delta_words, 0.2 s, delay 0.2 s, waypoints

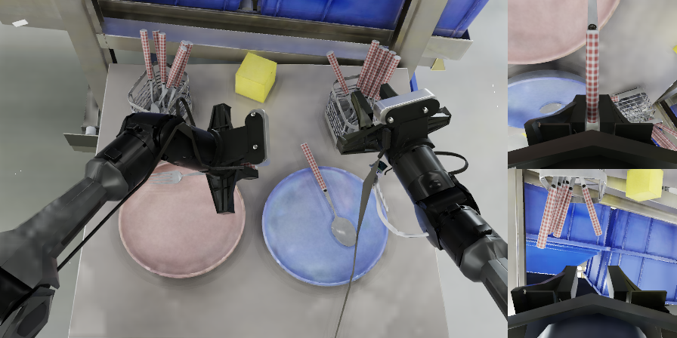R 199 655 444, -27 23 93, -96 5 -29, 32. L 18 754 376, 55 81 22, -5 -23 97, 11. Camera 860, 3 90 44, 100 -3 0

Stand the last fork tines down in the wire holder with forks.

R left 10 down 16 away 2 tipnear 12 cw 2 tipright 5 open 1 L left 16 up 55 away 39 tipaway 7 ccw 15 tipright 6 close 11
